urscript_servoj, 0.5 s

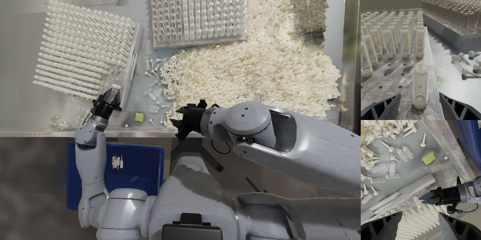R joints -130 42 147 -130 -28 -33 9, 287 54 282, 10 70 -71, -74 53 42, 35. L joints 131 -43 -121 -109 -46 15 -22, 414 384 84, 89 -26 -38, -27 -96 0, 40. Camera 293 1 713, -5 8 -100, -1 -100 -7
servoj([-2.2688, 0.7310, 2.5695, -2.2674, -0.4910, -0.5698, 0.1534]) # right
rq_move(145) # right
servoj([2.2804, -0.7528, -2.1052, -1.9011, -0.8069, 0.2597, -0.3866]) # left
rq_move(133) # left

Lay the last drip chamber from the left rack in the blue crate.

rq_move(142) # right
servoj([2.1868, -0.7191, -2.0092, -1.8531, -0.8086, 0.2572, -0.3523]) # left
rq_move(255) # left
